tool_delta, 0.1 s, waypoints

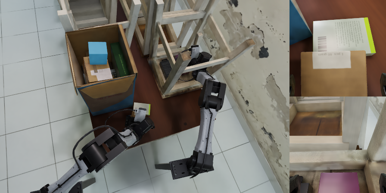R 382 932 701, -28 39 88, 96 2 29, 90. L 75 1009 271, 11 73 67, 99 -1 -15, 97. Camera 1082, 10 92 38, 99 -11 0

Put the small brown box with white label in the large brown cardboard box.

R500500500499500500501 L500498501500501499501
